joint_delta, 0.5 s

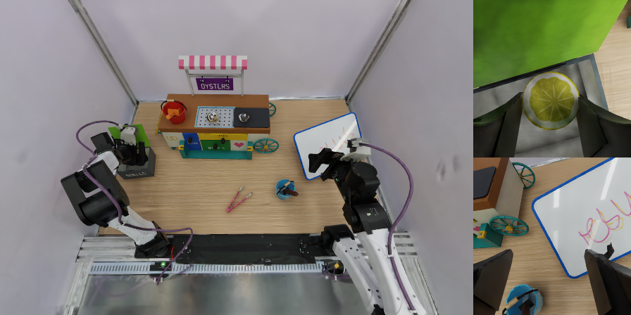R joints 7 28 32 -18 2 17, 253 -274 225, 97 7 -24, 0 -96 -27, 87. L joints 32 98 56 -11 28 32, 371 456 56, 70 -13 -71, -18 -98 0, 58. Camera -116 13 863, 51 2 -86, -1 -100 -2

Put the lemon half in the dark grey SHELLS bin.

L509503480529502498513
